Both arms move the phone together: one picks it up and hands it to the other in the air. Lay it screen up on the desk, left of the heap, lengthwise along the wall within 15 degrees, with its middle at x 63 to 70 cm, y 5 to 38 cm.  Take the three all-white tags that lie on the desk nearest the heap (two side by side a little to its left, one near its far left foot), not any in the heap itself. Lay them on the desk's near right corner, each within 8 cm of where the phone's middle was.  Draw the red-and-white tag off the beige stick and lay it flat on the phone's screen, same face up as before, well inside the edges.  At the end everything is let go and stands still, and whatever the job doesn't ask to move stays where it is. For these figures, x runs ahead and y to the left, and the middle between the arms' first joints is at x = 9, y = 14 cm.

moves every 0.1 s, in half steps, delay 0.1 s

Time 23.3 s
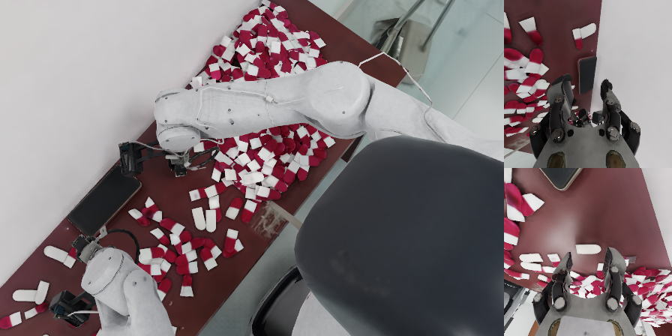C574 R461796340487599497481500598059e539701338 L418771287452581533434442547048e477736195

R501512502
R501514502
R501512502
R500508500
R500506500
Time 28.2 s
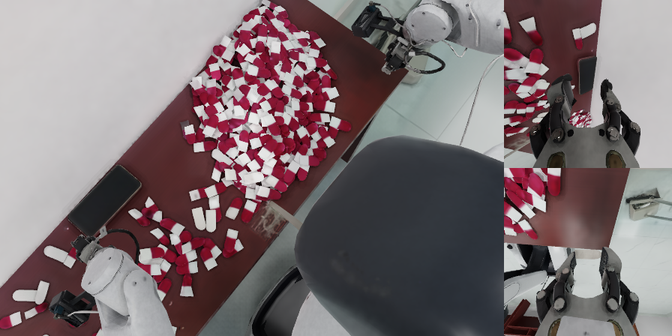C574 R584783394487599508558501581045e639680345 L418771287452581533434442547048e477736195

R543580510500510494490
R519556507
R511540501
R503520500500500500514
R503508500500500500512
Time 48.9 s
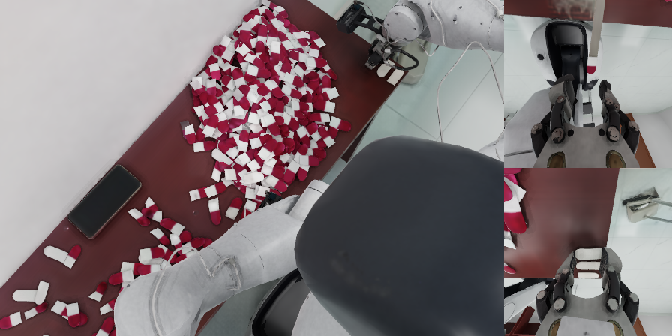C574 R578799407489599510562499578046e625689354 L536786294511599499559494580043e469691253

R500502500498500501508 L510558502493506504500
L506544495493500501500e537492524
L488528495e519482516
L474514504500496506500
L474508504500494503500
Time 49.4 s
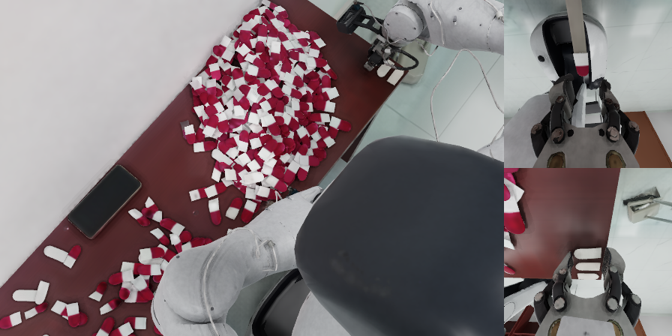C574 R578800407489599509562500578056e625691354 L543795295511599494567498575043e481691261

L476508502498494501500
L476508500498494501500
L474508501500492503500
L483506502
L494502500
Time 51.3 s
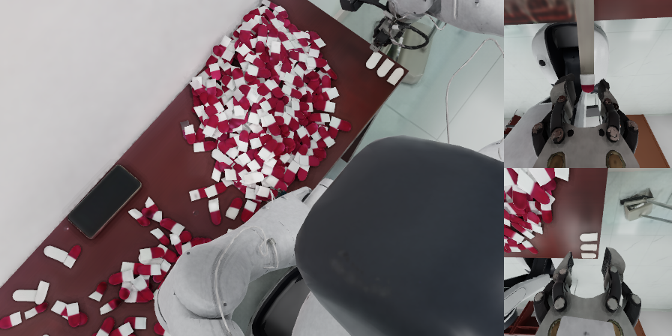C574 R576777408490599508562500578056e631683351 L538802296509599494565499576033e483691262

R497476503 L506502498499500498482
R497488503 L503502497500500500485
R500496500 L503500497500500500485
R500496503 L503500497500502500485e505494503
R500496503 Le505494503
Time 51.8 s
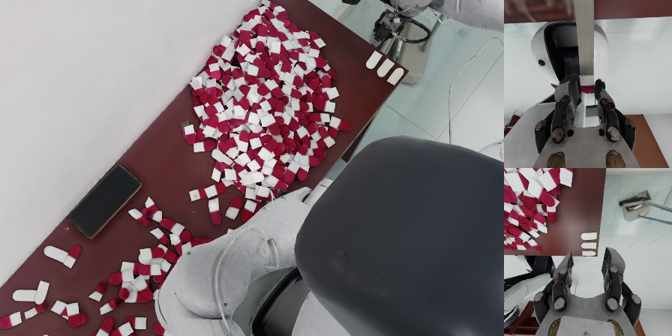C574 R576773408489599509562500578056e632682350 L538803296509599494564499576025e483691262

hold
hold
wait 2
L514500488
L524500479
L535500470
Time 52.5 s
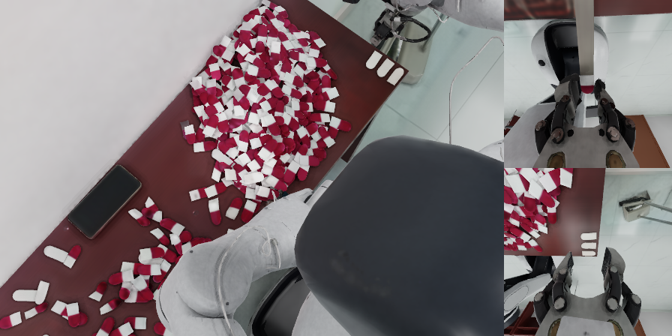C574 R576772408489599509562500578056e632682350 L539803295509599494565499576025e484690262

L538500467
L530484474
L521466485
L489438499502494499490
L460418506503490500490
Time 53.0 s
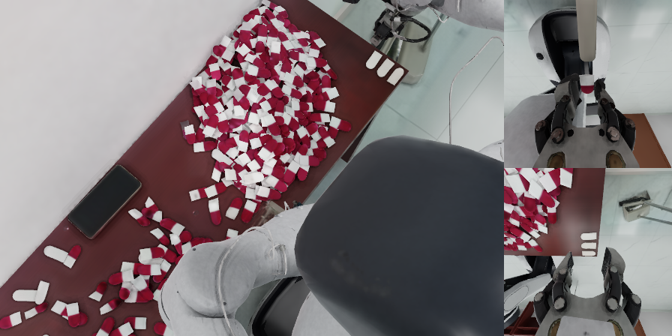C574 R576772408489599509562500578056e632682350 L546798288510599493564499577025e482689261

L421420518507480502490
L398426522508472501490
L375454529510464502490
L370476536510460502490e437448449
L367494536510456502490e448460449
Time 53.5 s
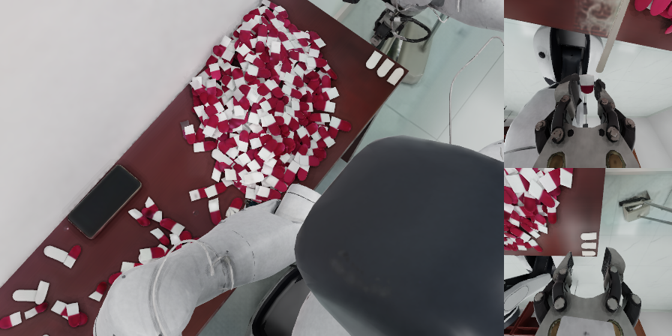C574 R576772408489599509562500578056e632682350 L525783292510599500547495588025e466676253

L361498538511454504490
L361500535510450502490
L363500537511448501490
L361502538511448504490
L361502538511448504490
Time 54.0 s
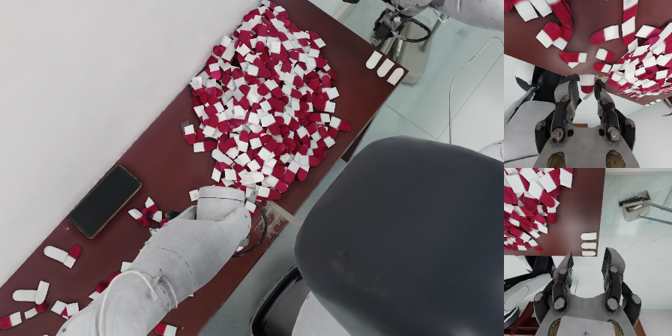C574 R576772408489599509562500578056e632682350 L488782301506599514502486599025e453671239

L365502537513448502490
L363504537513448502490e479532463
L364504535510450502490e485538471
L365502537510450499490
L367502538511454501490
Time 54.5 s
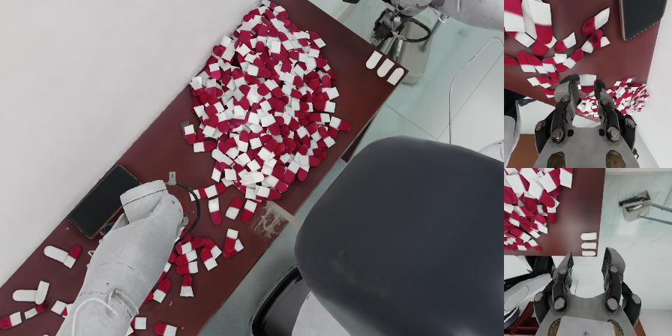C574 R576772408489599509562500578056e632682350 L453783309495597523458477588025e449677231

L364504538510458502490
L377518532508466501490
L389530527508470501490e524560524
L417544514504478502490e528564526
L444552509504482499490
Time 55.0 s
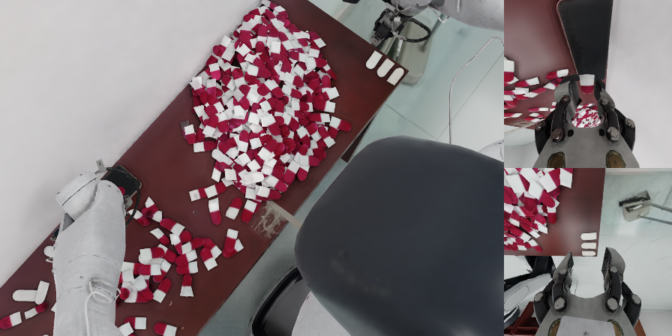C574 R576772408489599509562500578056e632682350 L422788317486595527434470569025e452687234

L473544505502492499490
L487534500
L496518501501498502514
L499506498501498502512
L500500500500500500509
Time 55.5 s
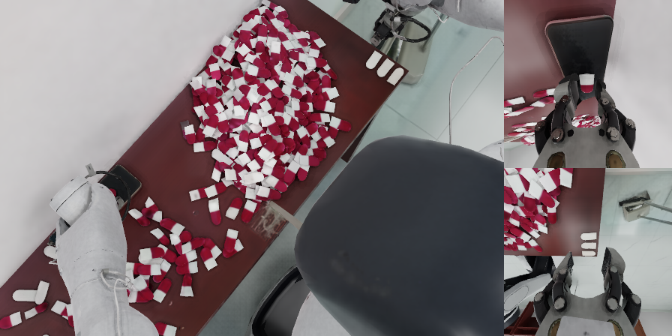C574 R576772408489599509562500578056e632682350 L417796317484595528430470564031e457695239

hold
L498498504
hold
hold
hold
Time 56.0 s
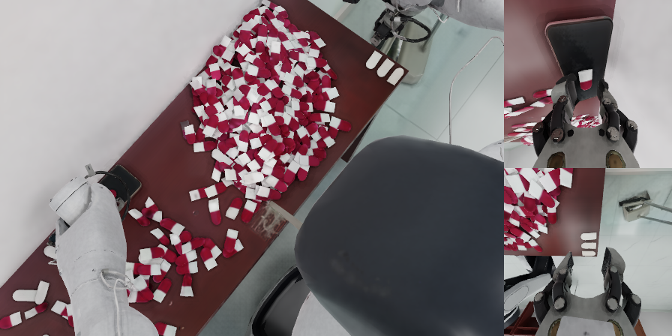C574 R576772408489599509562500578056e632682350 L417796317484595528430470564035e456694238

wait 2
L503482495
L506464489
L511434470
L519416449
L520420446
L520428456
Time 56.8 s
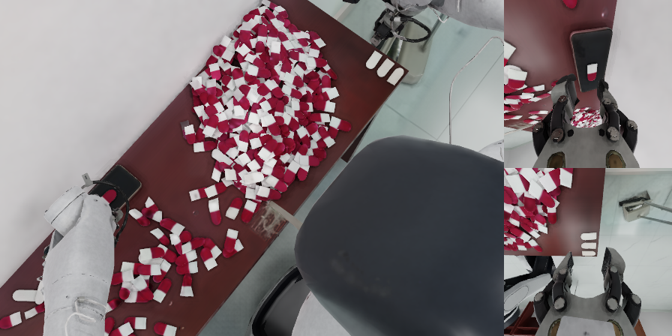C574 R576772408489599509562500578056e632682350 L419784308484595527429470564035e447685226

L516448470e480478443
L510462481e489492459
L509484492
L504494499
L501496504
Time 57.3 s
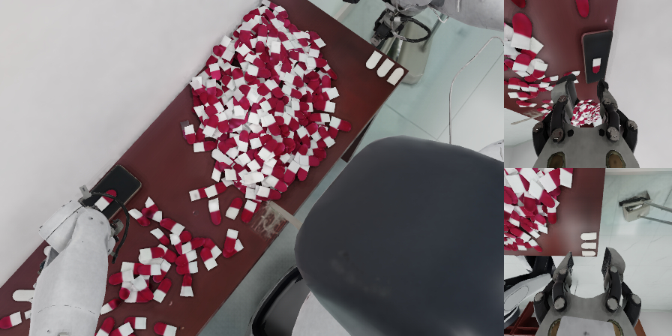C574 R576772408489599509562500578056e632682350 L422775301484595527430470564035e443679214

L500496503
L500496503
L500496503
L500496503
hold
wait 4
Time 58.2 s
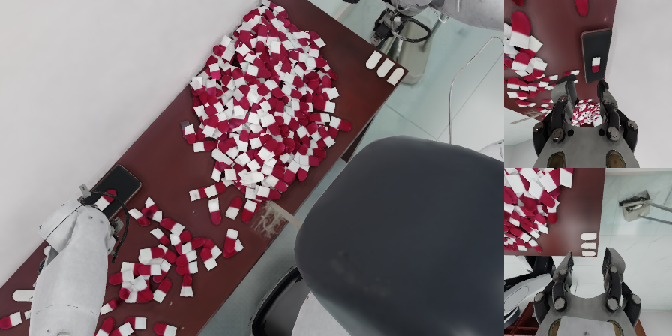C574 R576772408489599509562500578056e632682350 L422775302484595528430470564035e443679215

hold
hold
hold
hold
hold
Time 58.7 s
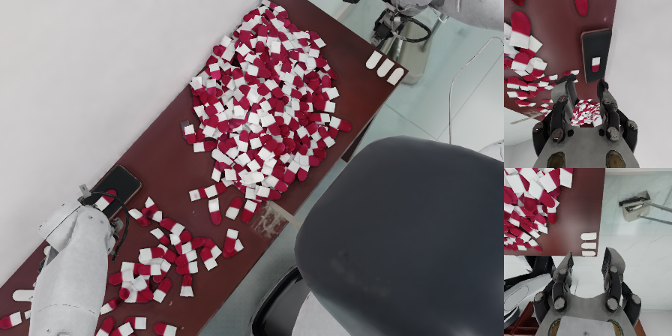C574 R576772408489599509562500578056e632682350 L422775302484595528430470564035e443679215

hold
hold
hold
hold
hold
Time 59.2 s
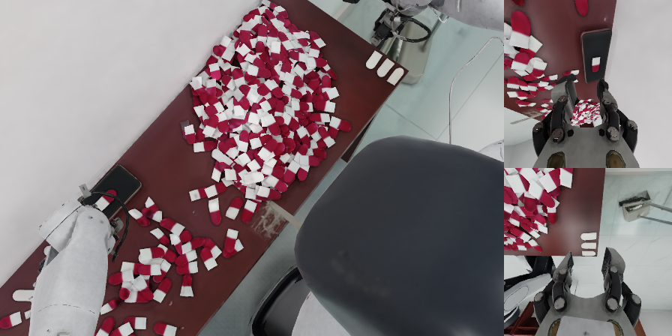C574 R576772408489599509562500578056e632682350 L422775302484595528430470564035e443679215

done
